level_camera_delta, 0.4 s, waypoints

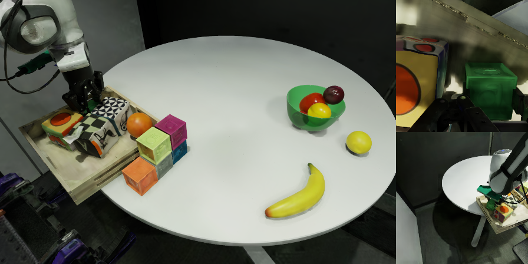R -318 445 574, 0 100 0, 32 0 95, 50. Camera 492, -2 69 73, 100 3 0

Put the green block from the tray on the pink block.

R498497498500499500459
